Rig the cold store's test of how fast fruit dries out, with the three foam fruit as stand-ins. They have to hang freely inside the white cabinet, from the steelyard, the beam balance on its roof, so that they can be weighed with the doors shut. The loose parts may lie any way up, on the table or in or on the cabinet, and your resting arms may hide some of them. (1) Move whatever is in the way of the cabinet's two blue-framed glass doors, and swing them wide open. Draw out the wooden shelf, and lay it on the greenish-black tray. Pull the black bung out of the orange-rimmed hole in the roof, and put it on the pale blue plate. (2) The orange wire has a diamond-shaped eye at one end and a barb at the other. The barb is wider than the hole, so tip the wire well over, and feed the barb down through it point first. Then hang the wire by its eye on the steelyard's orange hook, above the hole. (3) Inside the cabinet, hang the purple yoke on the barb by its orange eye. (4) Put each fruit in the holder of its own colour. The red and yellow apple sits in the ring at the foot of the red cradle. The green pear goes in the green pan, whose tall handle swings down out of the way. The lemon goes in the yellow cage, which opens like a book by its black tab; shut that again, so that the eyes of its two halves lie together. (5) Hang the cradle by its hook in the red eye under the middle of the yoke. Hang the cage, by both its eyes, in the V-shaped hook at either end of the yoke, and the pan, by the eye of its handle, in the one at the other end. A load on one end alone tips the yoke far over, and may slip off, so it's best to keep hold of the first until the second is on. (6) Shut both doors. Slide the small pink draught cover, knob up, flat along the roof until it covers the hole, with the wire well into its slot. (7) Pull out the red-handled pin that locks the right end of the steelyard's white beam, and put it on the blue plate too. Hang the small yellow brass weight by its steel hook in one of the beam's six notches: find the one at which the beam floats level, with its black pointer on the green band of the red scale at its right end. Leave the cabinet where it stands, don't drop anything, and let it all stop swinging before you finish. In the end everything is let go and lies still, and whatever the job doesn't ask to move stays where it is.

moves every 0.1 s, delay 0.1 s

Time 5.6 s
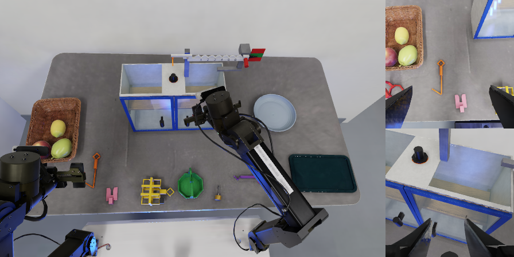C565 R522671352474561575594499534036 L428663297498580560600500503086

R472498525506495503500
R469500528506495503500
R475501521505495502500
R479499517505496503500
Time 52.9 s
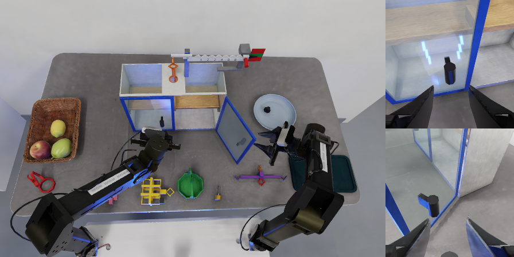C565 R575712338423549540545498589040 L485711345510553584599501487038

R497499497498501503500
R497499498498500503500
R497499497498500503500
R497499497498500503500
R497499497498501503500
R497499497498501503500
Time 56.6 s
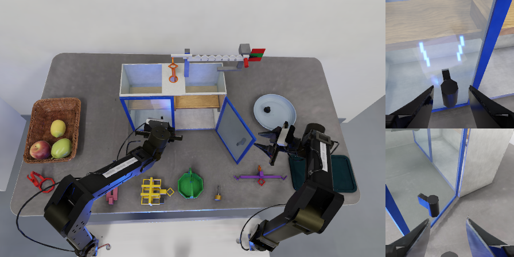C565 R575712339423549540545499589040 L487719356510553584599501487038

R497499497498500503500 L499500500500500500494
R497499497498500503500 L499500500500500500494
R497499497498500503500 L499500500500500500488
R497499498498501503500 L500500500500500500488
R497499498498501503500 L500500500500500500488
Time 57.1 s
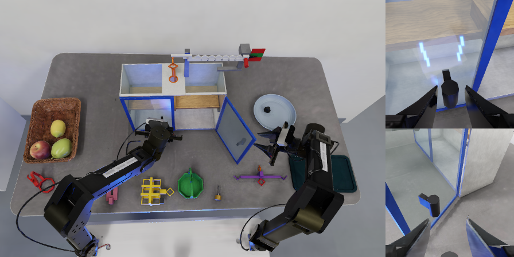C565 R575712338423549540545499589040 L487719356510553584599501487027

R497499498499500503500 L500500500500500500488
R496499497498500503500 L500500500500500500489
R496499497498500503500 L502500499500500499491
R497499497498500503500 L502500499500500499494
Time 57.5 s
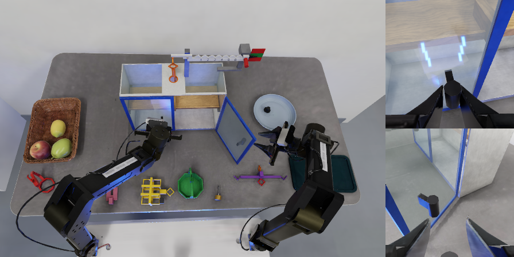C565 R575712339423549540545499589040 L486719357509553585599501488017

R497499497498500503500 L501500499500500499494
R496499497498500503500 L501500499500500500504
R497499497498501503500
R497499498498501503500
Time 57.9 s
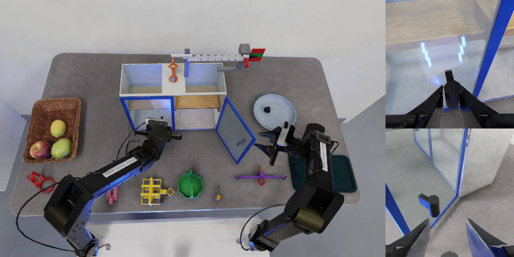C565 R575712338422549540545499589040 L486719357509553585599501488017

R497499498498500503500
R497499497498500503500
R497499497498500503500
R497499497498500503500
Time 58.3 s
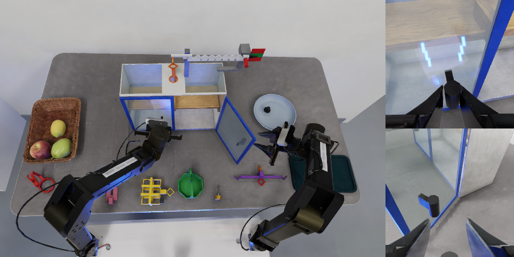C565 R575712338422549540545499589040 L486719357509553585599501488017

R497499497498500503500
R497499498498501503500
R497499498498501503500
R497499498498501503500
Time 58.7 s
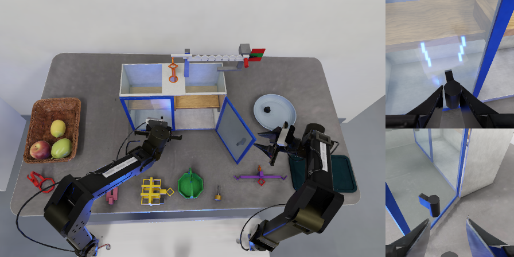C565 R575712338422549540545499589040 L486719357509553585599501488017

R497499497498500503500
R497499497498500503500
R496499497498500503500 L499500491500504500500
R497499497498501503500 L497500483500508500500
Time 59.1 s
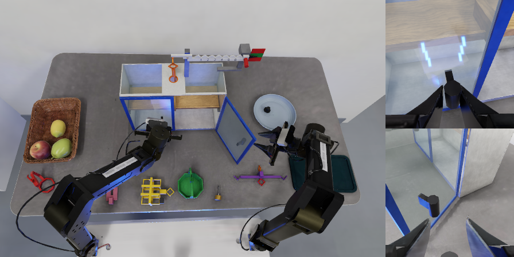C565 R575712338422549540545499589040 L486719356510552585599501488017

R497499497498500503500 L493499473500513500500
R497499497498500503500 L490499468500517501500
R497499497498500503500 L485499468500519501500
R497499498498501503500 L482499469501520500500
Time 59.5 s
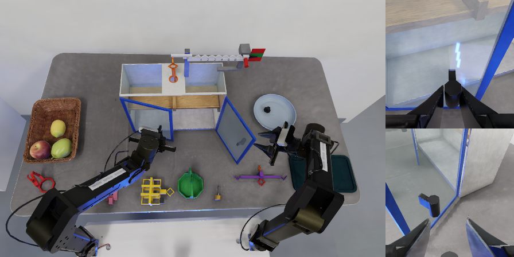C565 R575712338422549540545499589040 L483719345523553581596500472016

R497499498498501503500 L486499478501514500500
R497499498 L484498480501514500500
R497499497498500503500 L478498477501516500500
R496499497498500503500 L482498481500514500500
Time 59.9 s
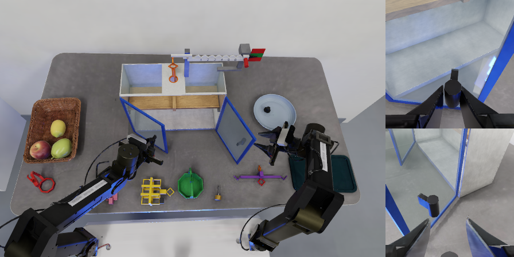C565 R575712339422549540545499589040 L476719336539553575589500454017

R497499497 L480498484500515500500
R498499498 L473498483500517500500
R498500498 L478498485500514499500
R498500498 L476498489500514499500
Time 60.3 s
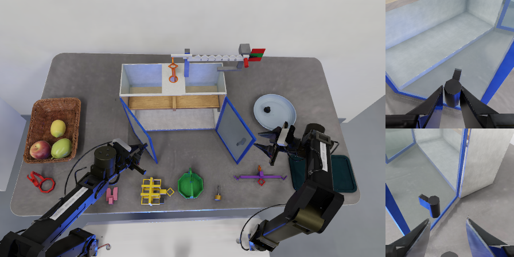C565 R575712338422549540545500589040 L468719330552553567579499438017

R498499498 L470498490500517499500
R498499498 L474498491500514499500
R498500498 L472498495500514499500
R498500498 L468498497500516499500
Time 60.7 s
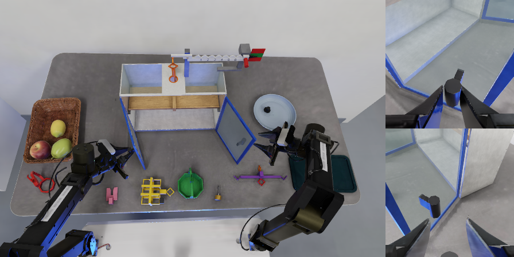C565 R575712338422549540545500589040 L458719326564553556566499425017

R498499498 L473497498500513499500
R498499498 L471497503500512500500
R498500498 L464498507500514500500
R498500498 L468497507501511500500
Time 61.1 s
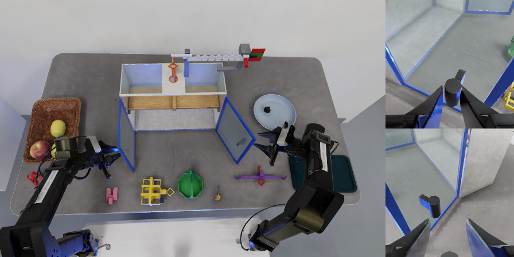C565 R575712338422549540545500589040 L449719326576552540549496413018

R498499498 L467497512503511501500
R498499498 L464497517503513502500
R498500498 L468497517504510501500
R498500498 L481496512506504502504
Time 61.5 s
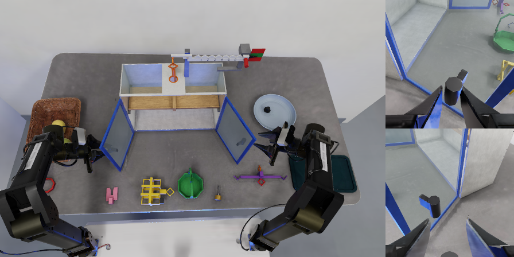C565 R575712338422549540545500589040 L439719329583551524533491406019

R498499498 L490496509506501501500
R498499498 L493496508505499501500
R498500498 L494496507505498500500
R498500498 L494496507505498500523
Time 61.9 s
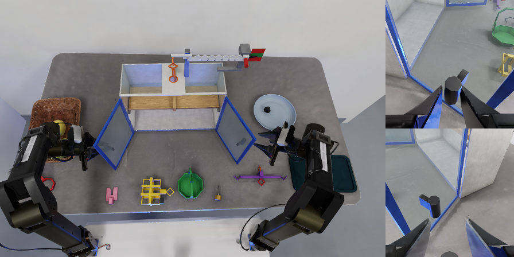C565 R575712338422549540545500589040 L437719330583552522529493405019

R498499498 L494496507504498499523
R498499498 L496496504502499498515
R498500498 L499497499
R498500498 L499497498
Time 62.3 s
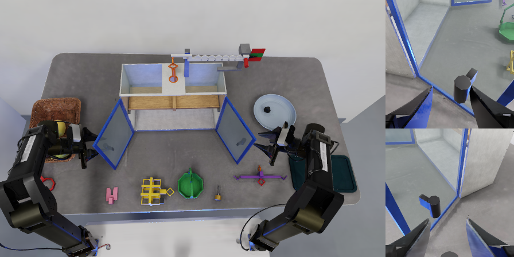C565 R575712338422549540545500589040 L435718332582552525530499405041

R498499498 L499497498
R498499498 L499497498
R498500498 L499497498
R498499498 L499496498
R498499498 L491492496499493498500
R498499498 L484489495499488499500
R498500498 L482487495499487499500
